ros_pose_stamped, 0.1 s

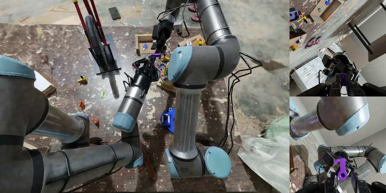R 469 -50 347, -93 37 3, 19 40 90, 34. L 424 -33 348, 93 -36 -4, 31 74 60, 13. Camera 82 12 780, 36 -3 -93, -1 -100 2
right_pose: {position: {x: 0.4695, y: -0.0504, z: 0.3475}, orientation: {x: 0.250, y: -0.649, z: -0.486, w: 0.529}}
right_gripper: {position: 0.0343}
left_pose: {position: {x: 0.4244, y: -0.0333, z: 0.3481}, orientation: {x: 0.349, y: 0.631, z: 0.096, w: 0.686}}
left_gripper: {position: 0.0134}

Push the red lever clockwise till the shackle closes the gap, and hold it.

right_pose: {position: {x: 0.4993, y: -0.0622, z: 0.3454}, orientation: {x: 0.249, y: -0.648, z: -0.486, w: 0.530}}
right_gripper: {position: 0.0345}
left_pose: {position: {x: 0.4244, y: -0.0333, z: 0.3480}, orientation: {x: 0.348, y: 0.631, z: 0.096, w: 0.687}}
left_gripper: {position: 0.0000}
